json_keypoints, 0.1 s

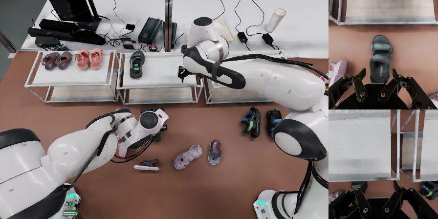R 584 -116 230, -1 0 -100, 6 -100 0, 85. L 363 80 53, 25 2 -97, 6 -100 0, 85. Camera 6 6 1012, 46 2 -89, 3 -100 0
{"right": {"points": [584.4, -115.8, 349.5, 580.3, -63.3, 229.5, 586.9, -168.5, 229.6]}, "left": {"points": [332.2, 77.7, 168.9, 365.7, 27.5, 52.8, 359.8, 132.0, 53.0]}}

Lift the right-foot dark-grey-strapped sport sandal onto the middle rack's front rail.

{"right": {"points": [584.2, -115.8, 349.5, 580.3, -63.4, 229.5, 586.9, -168.4, 229.5]}, "left": {"points": [336.8, 78.4, 166.0, 361.8, 26.9, 48.2, 358.5, 132.0, 48.4]}}
